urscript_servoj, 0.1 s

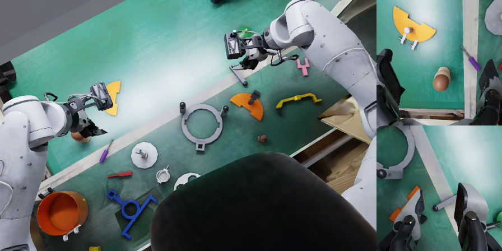R joints -26 -34 31 -77 -20 -57 52, 485 -254 181, 13 58 -80, 96 -26 -3, 40. L joints 32 -45 -42 -89 30 -56 -68, 475 197 199, 14 -38 -91, -99 -6 -13, 98. Camera 192 19 1037, 18 -7 -98, -37 -93 0
servoj([-0.4465, -0.5954, 0.5370, -1.3410, -0.3567, -0.9991, 0.9022]) # right
rq_move(171) # right
servoj([0.5613, -0.7898, -0.7321, -1.5498, 0.5287, -0.9826, -1.1938]) # left
rq_move(47) # left

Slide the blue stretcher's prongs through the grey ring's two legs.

servoj([-0.3695, -0.4925, 0.2878, -1.3830, -0.4561, -0.9999, 0.5911]) # right
servoj([0.3678, -0.7041, -0.4103, -1.5351, 0.6110, -0.9998, -0.9236]) # left
rq_move(56) # left
